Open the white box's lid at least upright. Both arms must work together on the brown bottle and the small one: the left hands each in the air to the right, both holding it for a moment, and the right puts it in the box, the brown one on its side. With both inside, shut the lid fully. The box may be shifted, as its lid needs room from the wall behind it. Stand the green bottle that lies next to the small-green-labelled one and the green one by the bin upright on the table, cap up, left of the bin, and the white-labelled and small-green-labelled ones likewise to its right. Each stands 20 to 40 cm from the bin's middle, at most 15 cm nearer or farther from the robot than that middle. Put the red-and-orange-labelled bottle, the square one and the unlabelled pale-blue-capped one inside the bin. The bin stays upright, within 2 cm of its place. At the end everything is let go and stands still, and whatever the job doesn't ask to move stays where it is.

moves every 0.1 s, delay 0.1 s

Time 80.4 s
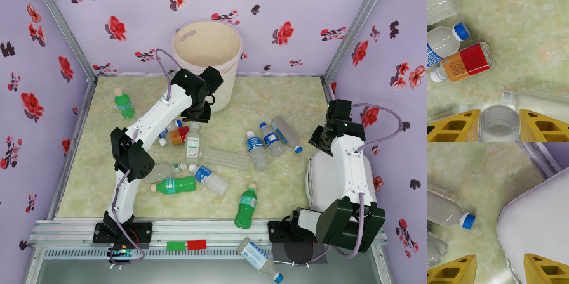C561 R602698359525591534581499441036 L492692383495597525599508490029

L587470553535528488490
L593465567539518476490
L593456575542513467490
L595446577544511462490
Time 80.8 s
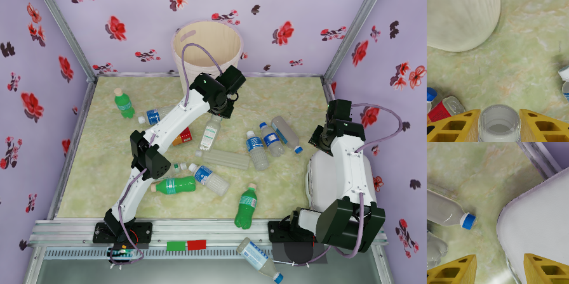C561 R602698359525591534581499441036 L515690394512587547593506464029

L591440575546512460490
L588439572548514461490
L580441563550516464490
L574442553552517467490
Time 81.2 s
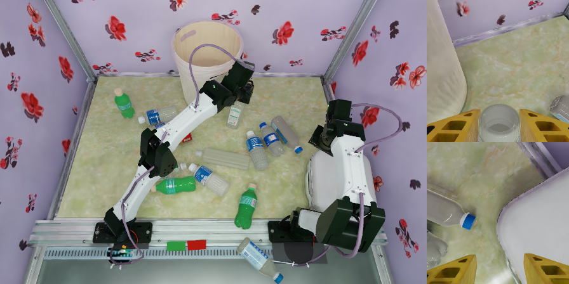C561 R602698359525591534581499441036 L534684413536563569590495458029

L559449540552516471490
L548453529552515474490
L532474517542511480490
L522495508532509485490
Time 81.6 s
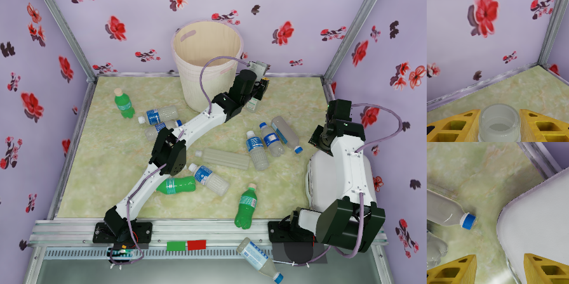C561 R602698359525591534581499441036 L554687429556522580582496443029

L513507501521506490490
L510511498514505492490
L507503496511505492490
L507498496509505493490
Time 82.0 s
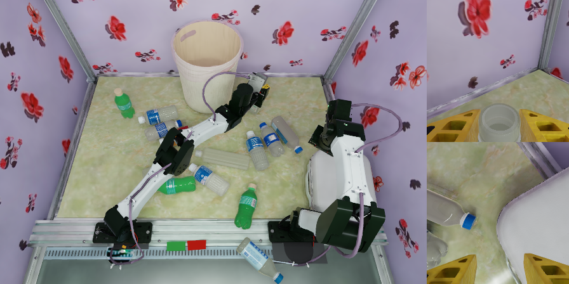C561 R602698359525591534581499441036 L556698431559511580581500441029

L507498496508505495490
L507498496507505496490
L506498496506504496490
L506498496505504497490
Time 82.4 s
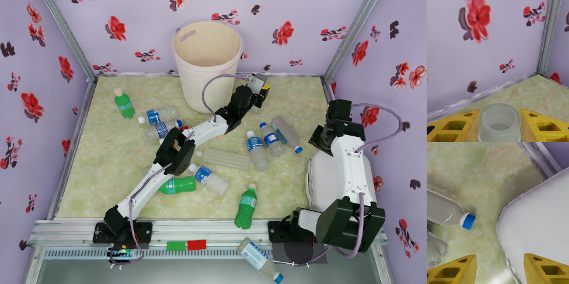C561 R602698359525591534581499441036 L556698431559507580580500440029

L506498496505504497490
L506498496505504497490
L506497497504504497490
L505497497503503498490
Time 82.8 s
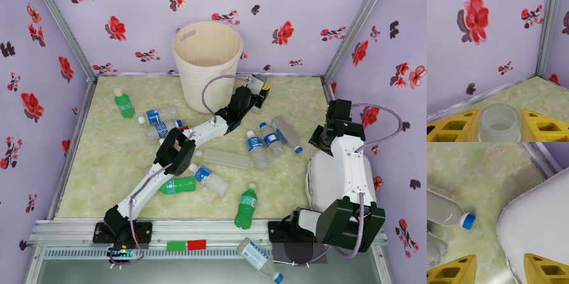C561 R602698359525591534581499441036 L557699430561505579579500439029

L503497498502502499490
L502497498
L501497499
L500497500
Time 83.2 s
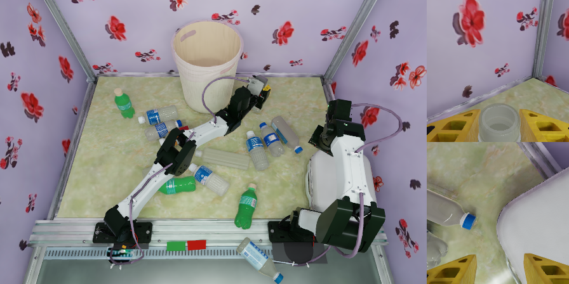C561 R602698359525591534581499441036 L558699430562503578578500438029

L500497500
L500498500
L500498500
L500498500
L500498500
L500498500
L500498500
L500498500
L500498500500500499538
L500498500500500499538
L500498500500500499531
hold
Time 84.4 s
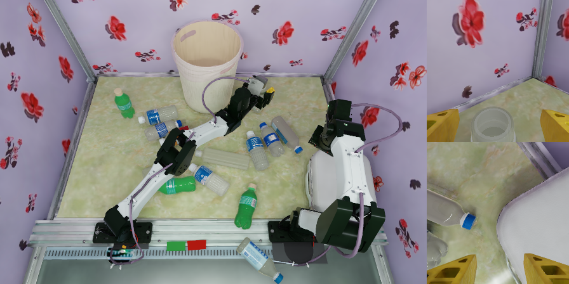C561 R602698359525591534581499441036 L558698430563503578578500437065

hold
hold
hold
L500496500501500499500
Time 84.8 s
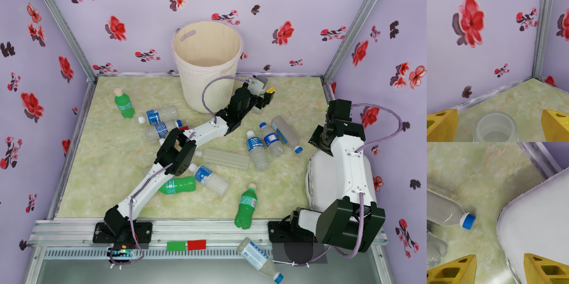C561 R602698359525591534581499441036 L558698430563503578578500437065

L500494500502500498500
L494492491
L488489482
L479493468497501506500
L473470459497503509500
L464459456491507520500
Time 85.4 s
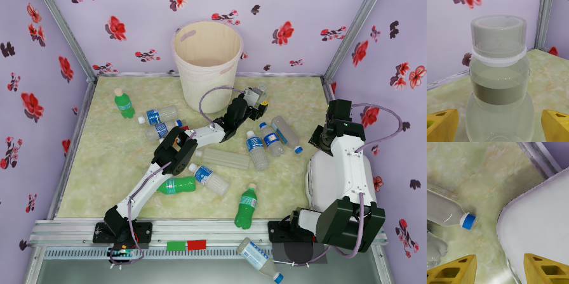C561 R602698359525591534581499441036 L552716424561518577578502437066

L460465454485511531500
L455481454480514538500
L450505451476516543500
L436524449472515546500
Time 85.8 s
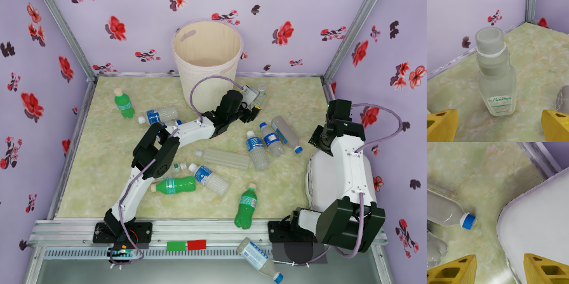C561 R602698359525591534581499441036 L543705412561542567570512429066

L427527447470515546500
L418512448471513544500
L412494449473512541500
L407482454476510540500
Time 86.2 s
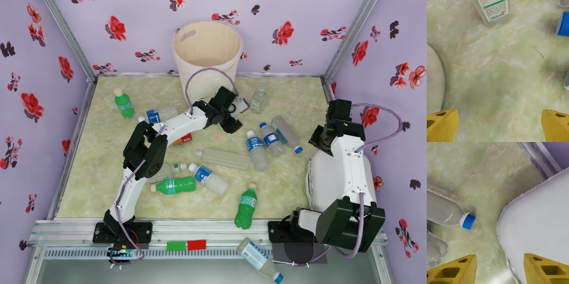C561 R602698359525591534581499441036 L523718400539582542554517417066

L403479457477508540500
L407481463479507539500
L411485468481506538500
L424492472482506533500
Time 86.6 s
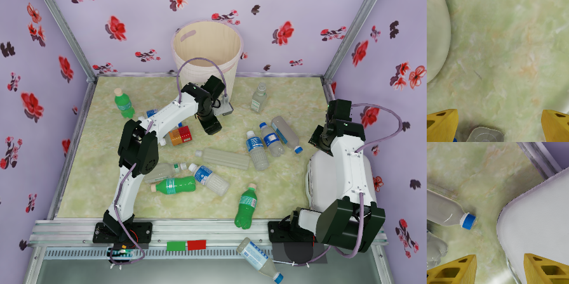C561 R602698359525591534581499441036 L500714394512596524543516411066

L433501474481505530500
L448505478484504523500
L460502482487502518500
L471495485491502512500
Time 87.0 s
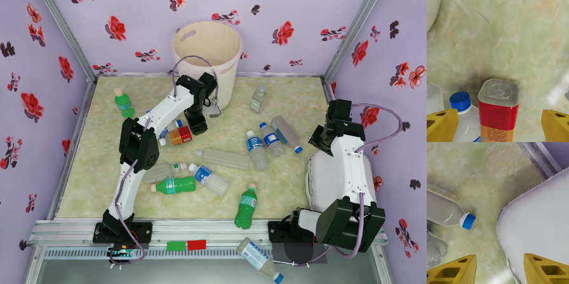C561 R602698359525591534581499441036 L486715392493599512538514408066

L479492487494502509500
L483491488495502508500
L484492488496502508500
L484492489496502507500
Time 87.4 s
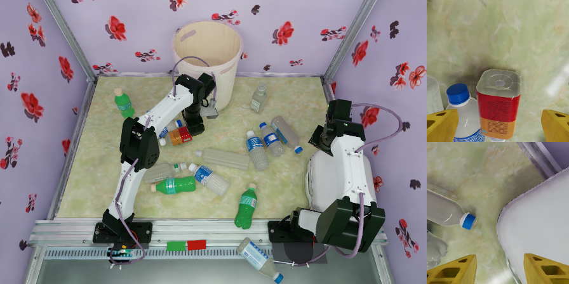C561 R602698359525591534581499441036 L484715391489599509537512408066

L485492489496502507500
L486492489496501506500
L489493491497500505500
L492495493498500503500
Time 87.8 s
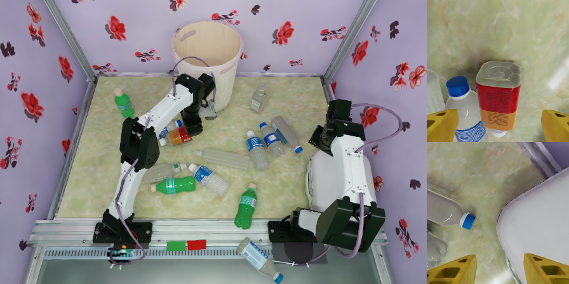C561 R602698359525591534581499441036 L482715390485599508535512407066

L495496495
L498497498
L499497499
L500497500
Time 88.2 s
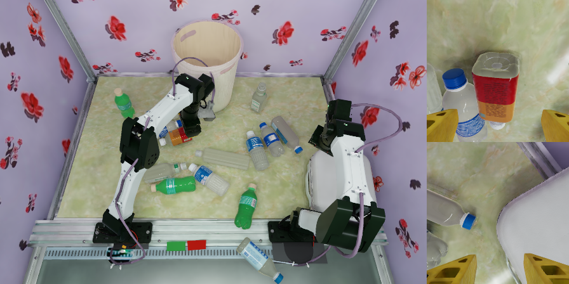C561 R602698359525591534581499441036 L480714388483598506535511407066

L500497500
L501497500
L501497500
L501497500
L501497500
L500497500
L501497500
L501498500
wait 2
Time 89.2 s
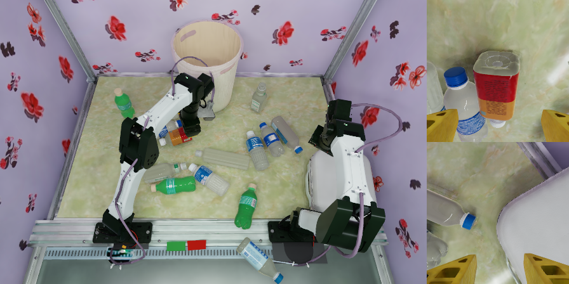C561 R602698359525591534581499441036 L480713388483598506535512407066

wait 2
L502513505501500499500
L503526511503500498500
L502537512503500498500
L501541513503500498500
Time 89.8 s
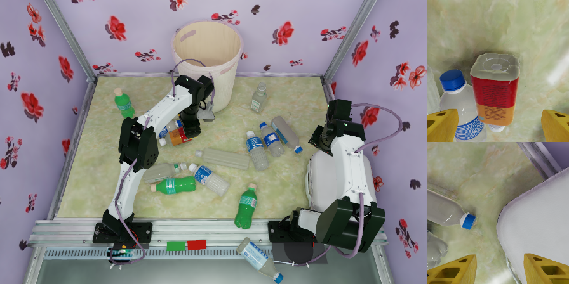C561 R602698359525591534581499441036 L479717388483598506535511407066

L501535512503501498500
L502531511503501498500
L501528508502501499500
L500527505500500499500
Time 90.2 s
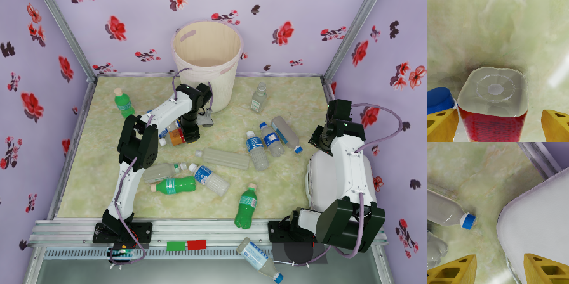C561 R602698359525591534581499441036 L478727389483598506535512407066

L500520504
L500515504
L501513503
L501513501
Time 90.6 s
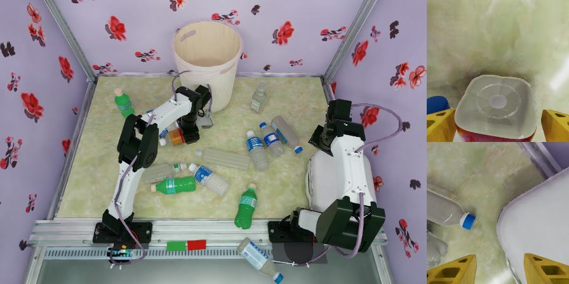C561 R602698359525591534581499441036 L478730390484598507536512407066

L501513500
L501513500
L501512500
L500511500
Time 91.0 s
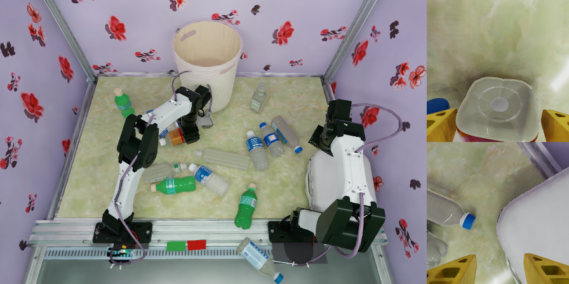C561 R602698359525591534581499441036 L478730391484598508535513407066

L500510499
L499509498
L499506498
L500503499
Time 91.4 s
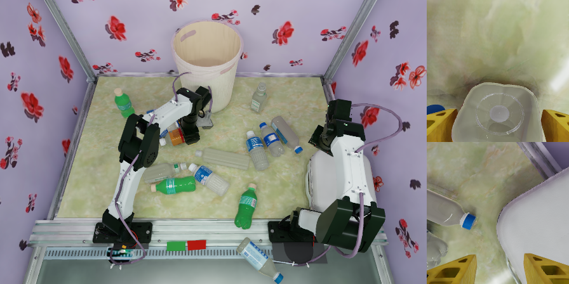C561 R602698359525591534581499441036 L478733391483598507535512407066

hold
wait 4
L500499500500500500495
L500499500500500500495
L501499500500500500494
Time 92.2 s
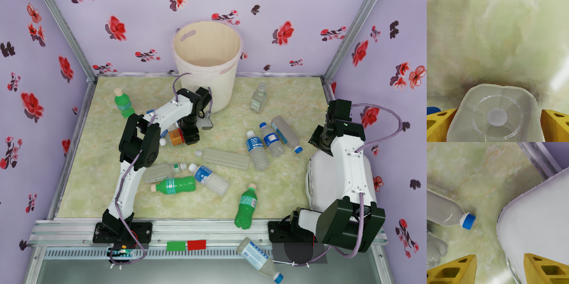C561 R602698359525591534581499441036 L478733391483598506535512407063

L500499500500500500494
L500499500500500500494
L501499500500500500494
L500499500500500500494
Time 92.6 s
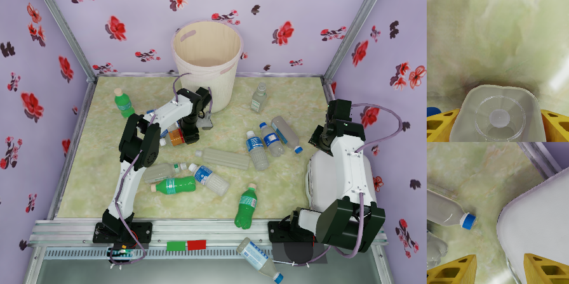C561 R602698359525591534581499441036 L478733391483598506535512407055

L500499500500500500495
L500499500500500500495
L500499500500500500507
hold
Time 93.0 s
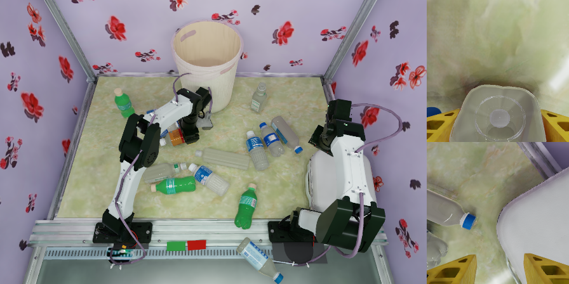C561 R602698359525591534581499441036 L478733391483598506535512407054

hold
hold
L501489495499500501490
L502479490498500502490
L503468488497500502490
